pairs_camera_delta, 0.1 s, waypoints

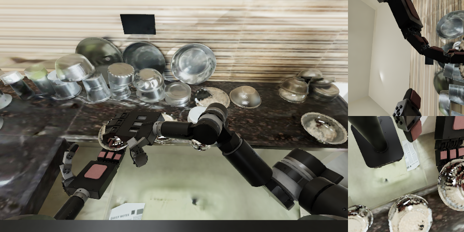R -138 143 624, -63 78 7, -25 -29 92, 116, tips -34 85 168, 65 207 224, 71 230 195, 66 251 164. L -315 95 605, -68 -62 38, -73 51 -46, 117, tips -33 -91 164, 62 -217 210, 54 -242 184, 58 -260 151. Base. Camera 685, -1 -66 -75

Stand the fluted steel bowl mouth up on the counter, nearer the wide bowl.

R: position x=+0 y=+0 z=+0 rotation rx=-0.5 ry=-0.3 rz=+0.1 grip=-1 thumb thumb_x=+0 thumb_y=+0 thumb_z=+1 index index_x=+1 index_y=+0 index_z=+0 middle middle_x=+0 middle_y=+0 middle_z=+0 ring ring_x=+0 ring_y=+1 ring_z=+0 | L: position x=+0 y=+0 z=+0 rotation rx=+0.4 ry=+0.0 rz=+0.1 grip=-1 thumb thumb_x=+1 thumb_y=+0 thumb_z=+0 index index_x=-1 index_y=+0 index_z=+0 middle middle_x=+0 middle_y=+0 middle_z=+0 ring ring_x=-1 ring_y=+0 ring_z=+0 | base forward=+0 left=-3 turn_left=+0.0
